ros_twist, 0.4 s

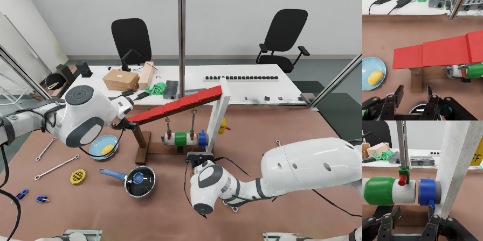R 443 -94 184, 88 -6 -47, -4 -100 4, 52. L 479 263 355, 35 -3 -94, -2 -100 2, 47. Camera 69 1 930, 63 0 -78, 0 -100 0

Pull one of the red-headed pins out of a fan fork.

right_twist: {linear: {x: 0.005, y: 0.089, z: -0.051}, angular: {x: -0.01, y: -0.18, z: -0.01}}
right_gripper: {position: 0.062}
left_twist: {linear: {x: -0.001, y: -0.100, z: -0.056}, angular: {x: 0.00, y: -0.14, z: 0.00}}
left_gripper: {position: 0.040}
